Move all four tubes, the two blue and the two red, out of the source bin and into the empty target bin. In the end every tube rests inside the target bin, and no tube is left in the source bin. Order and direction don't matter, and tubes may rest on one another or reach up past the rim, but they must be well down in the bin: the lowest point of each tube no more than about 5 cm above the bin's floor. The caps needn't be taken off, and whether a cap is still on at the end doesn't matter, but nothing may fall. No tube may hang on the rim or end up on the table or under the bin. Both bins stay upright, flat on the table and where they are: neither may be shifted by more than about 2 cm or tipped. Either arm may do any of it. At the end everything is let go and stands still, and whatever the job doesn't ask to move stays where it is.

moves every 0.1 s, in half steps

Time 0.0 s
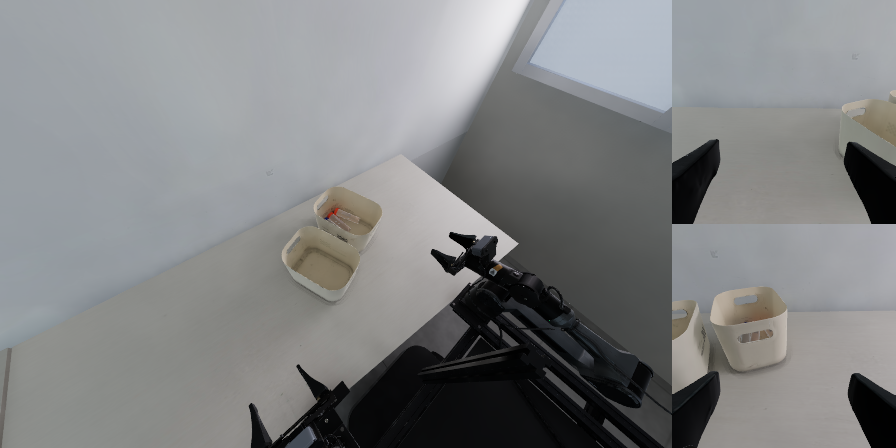C555 R583660346435524572576511564100 L470643253440511579580505560099

R484484508489496488500
R468468517478492475500
R445454533472488467500
R429450546470486464500
R408460562470484464500
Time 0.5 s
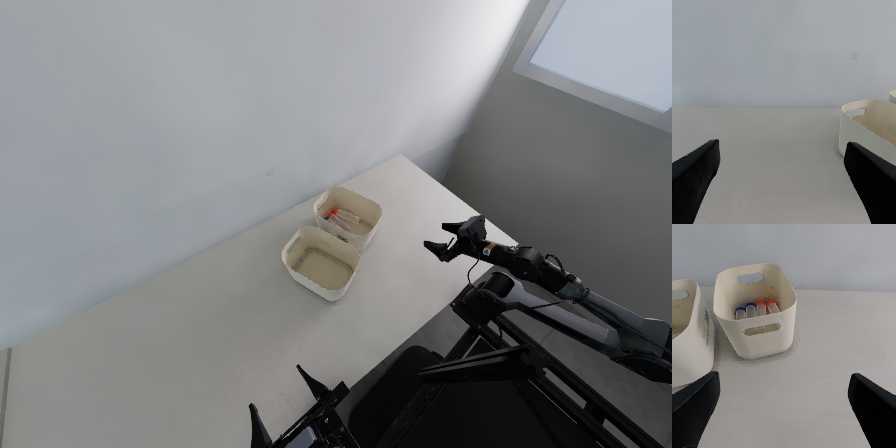C555 R574654351438548562573509567100 L470643253440511579580505560099

R396468573470482464500
R385478578474482468500
R382486580475480470500
R378498577478482475500
R377504576479480477500
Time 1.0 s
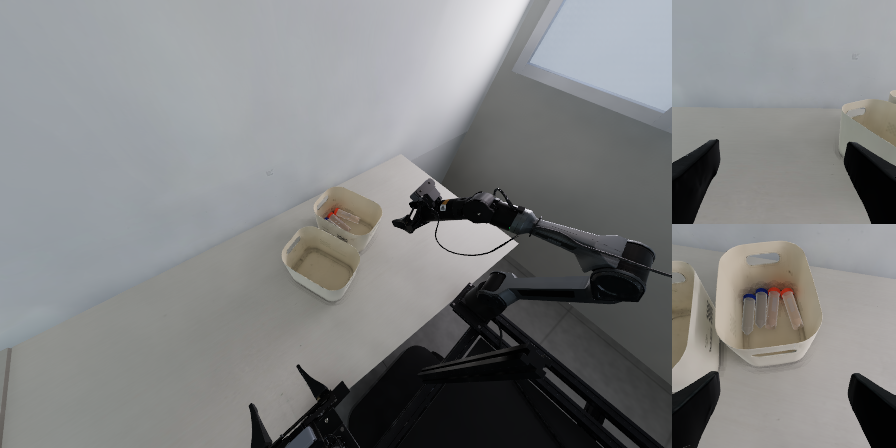C555 R550651368445571543567506574100 L470643253440511579580505560099

R375516572480480479500
R374520570483480480500
R378530564484480482500
R386540558484480483500
R401544548487482484500
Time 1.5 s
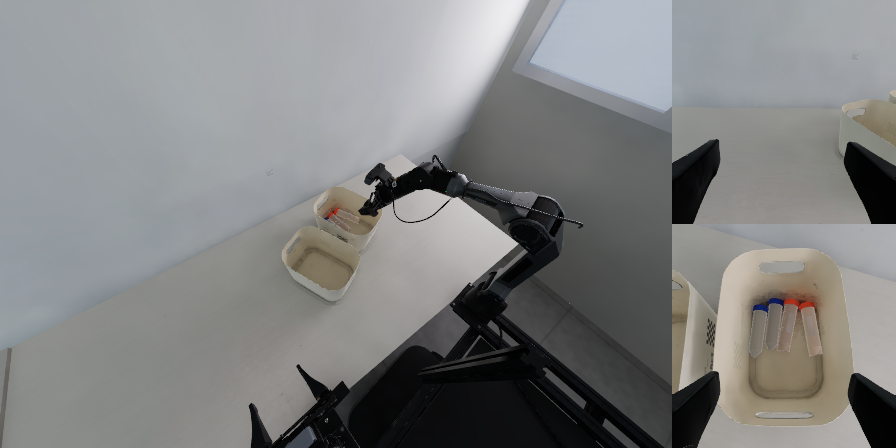C555 R527655381450582529558507581100 L470643253440511579580505560099

R412546539488484486500
R427544529490486489500
R438540524491486491500
R461526511495490494500
R481512503496494497500
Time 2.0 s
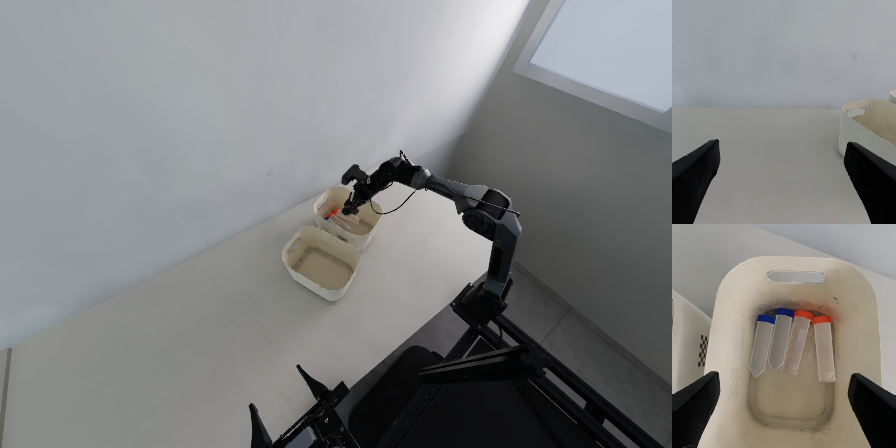C555 R513665388455587518552509585100 L470643253440511579580506560099

R492504497
R495500498
R495500498
R496500500
R497500499
hold
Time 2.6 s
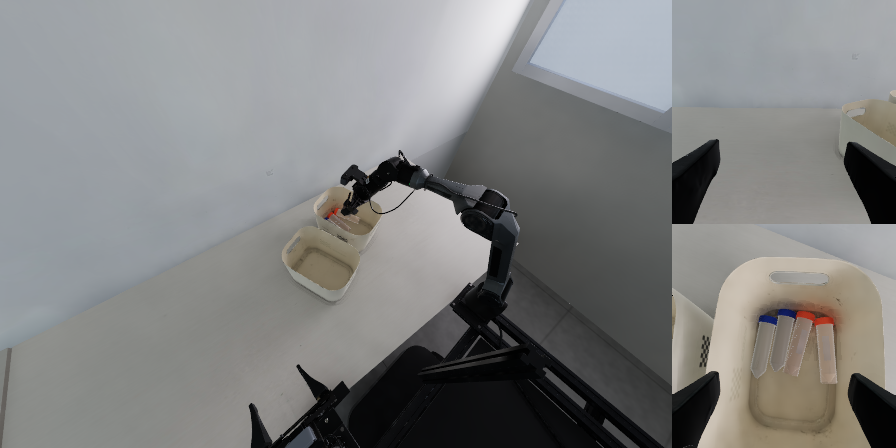C555 R512665388454587517551510586100 L470643253440511579580506560099

hold
hold
hold
R482530505500500500460
R464562510500500500460
R453586513490506503460
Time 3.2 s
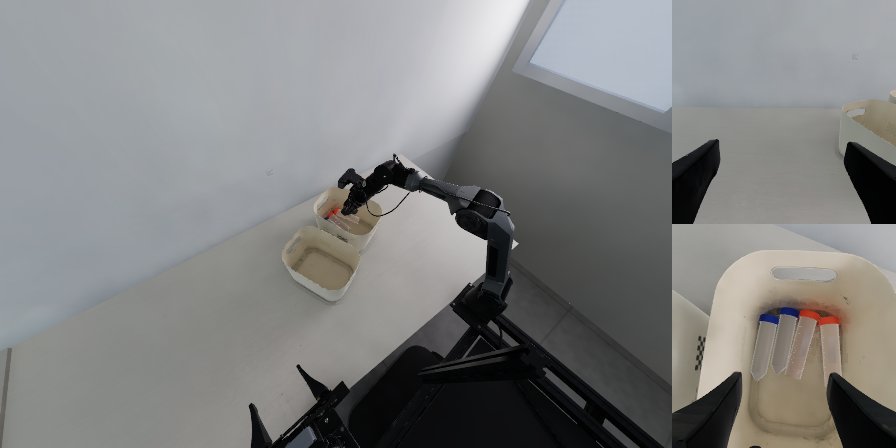C555 R509671388456588515550510586060 L470643253440511579580506560099

R448594516479512507465
R449586515470520511478
R454576515467524515492
R464568517470524516500
R469562518474524516500
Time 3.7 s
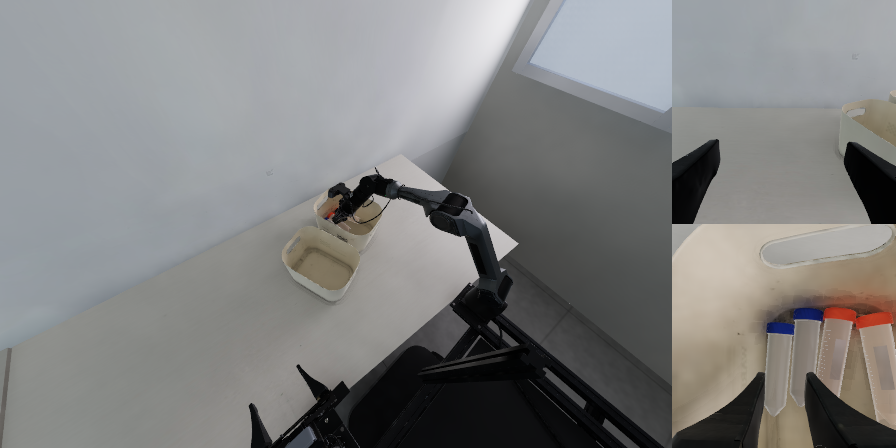C555 R500690388452588502558530576032 L470643253440511579580506560099

R478554518481520515500
R484550517486516512500
R490530516493512508500
R497512515498506505500
R502508512
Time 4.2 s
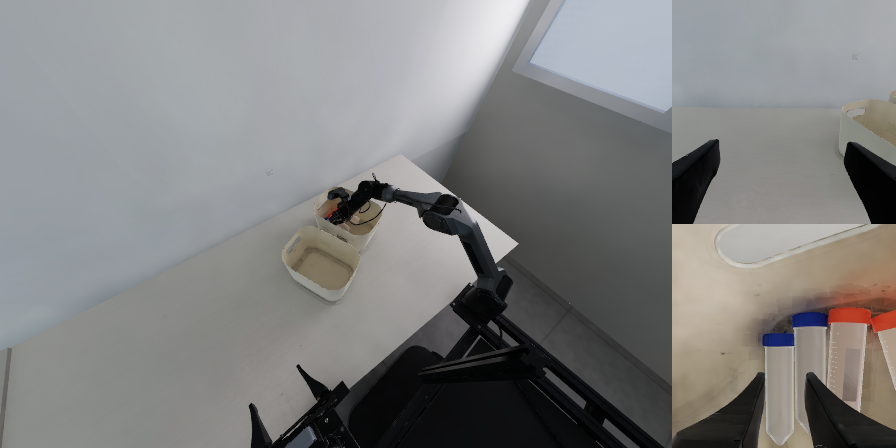C555 R497697389447584497561541568032 L470643253440511579580506560099

R503508510
R503508510
R503508510
R505508509
R504508507
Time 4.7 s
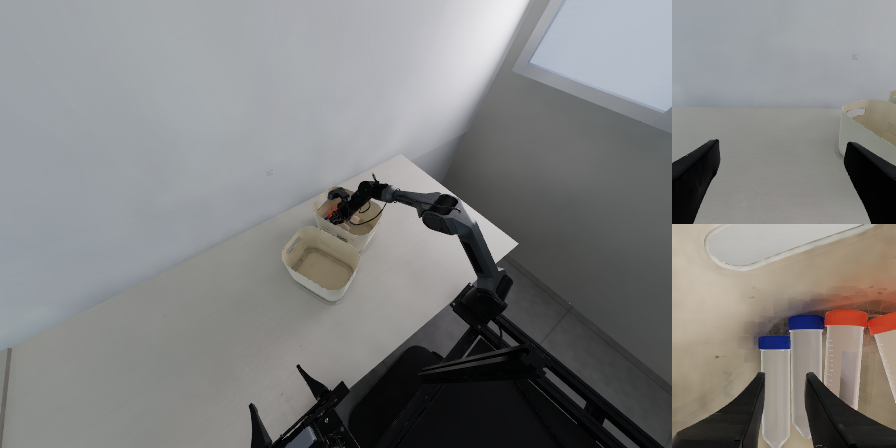C555 R497698390446584498561540568032 L470643253440511579580506560099

R504502503
R501496502
R501494502
R502496499
R500496500
R500496500
R500494500
R500494500
R500494500
R500496500
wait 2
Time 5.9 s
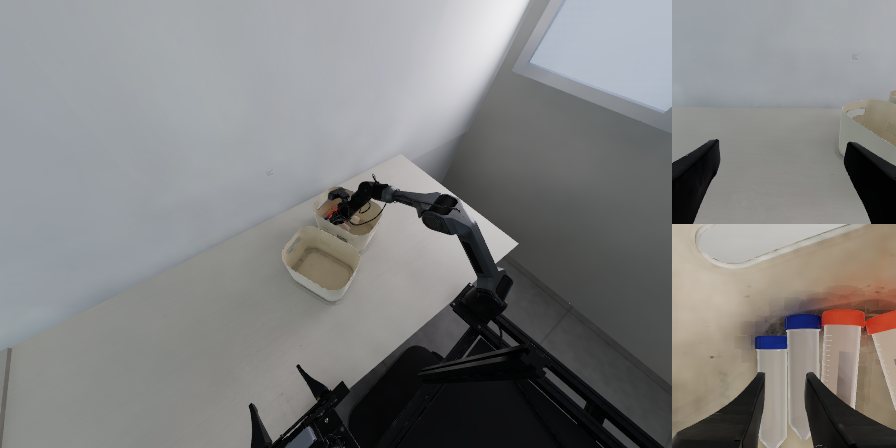C555 R497698391447585499562540568032 L470643253440511579580506560099

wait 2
R501516502500502500500
R503528505500504500500
R504536507
R503538505
R502538504498502501500
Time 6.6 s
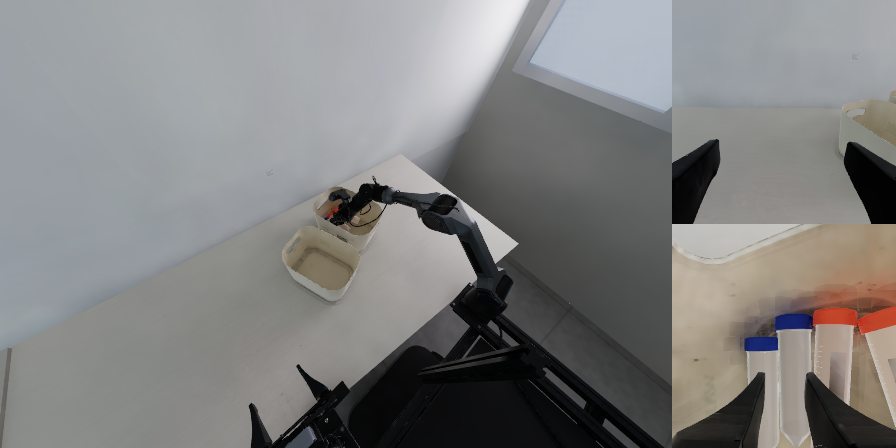C555 R498700392446584501563540567032 L470643253440511579580506560099

R503538501
R502530499
R499530498
R499530498
R501534497
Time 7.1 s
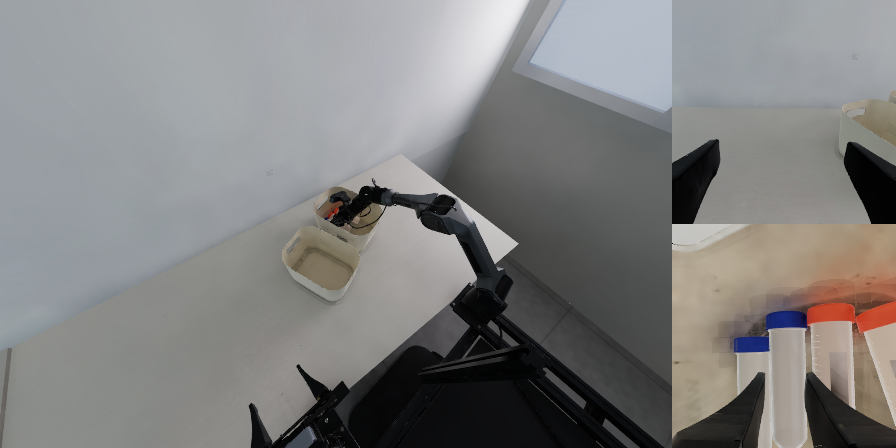C555 R498704392446584501563540567032 L470643253440511579580506560099

R501532497
R501526497497500499506
R501522497497500499506
R501520497
R501520497
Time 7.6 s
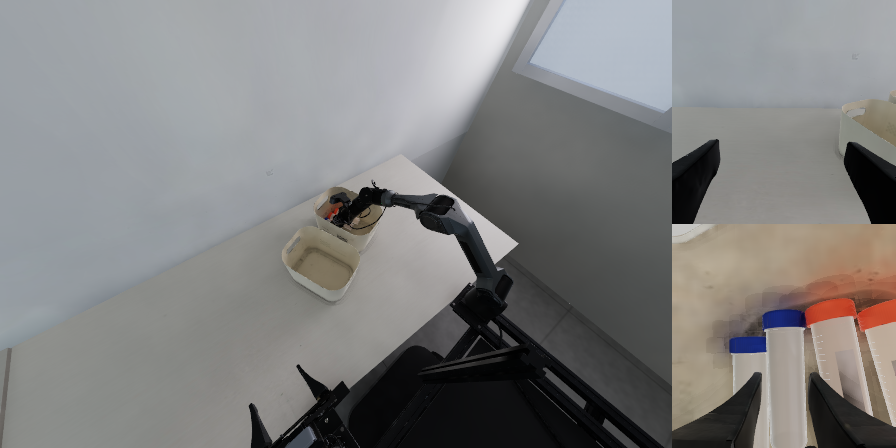C555 R498706392445584501563540566037 L470643253440511579580506560099

R501520497
R501516497
R501510497
R501508497
R501508497499500498475
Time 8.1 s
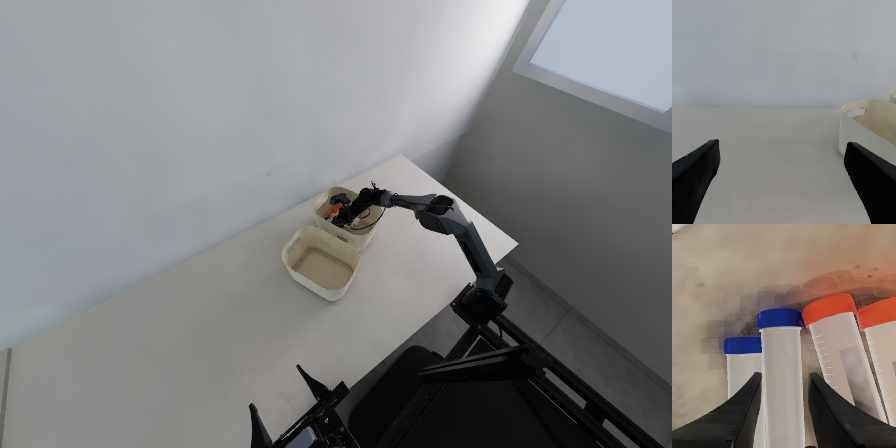C555 R498707392445584501563541566034 L470643253440511579580506560099

R501508497499500498475
R500502496499500498483
R500502496499500498483
R501502497499500498483
hold
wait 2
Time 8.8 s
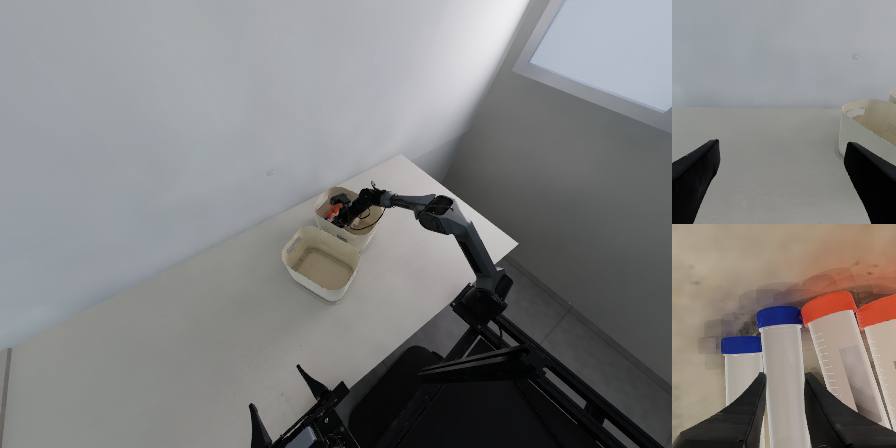C555 R498707392446584500563541566030 L470643253440511579580506560099

hold
R501478497
R503454496
R505432493
R507410492
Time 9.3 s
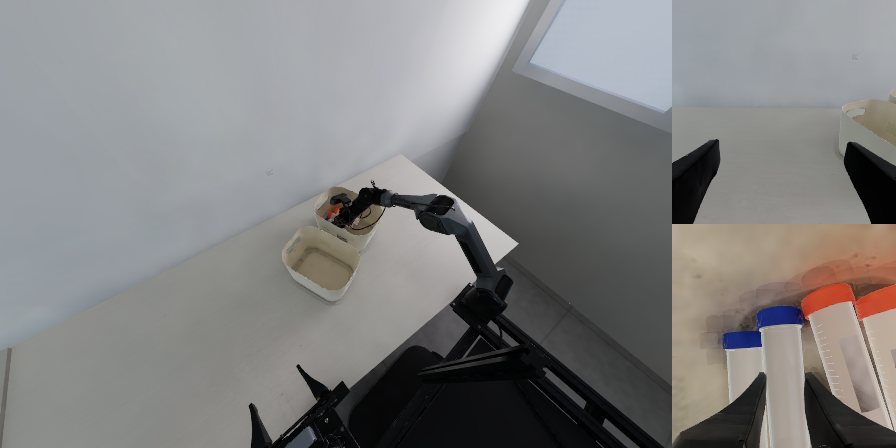C555 R500705391449586499565540565030 L470643253440511579580506560099

R503390494503500505490
R503380496504500507490
R502374499508492507490
R500370500513484507490
R500356504522472507490
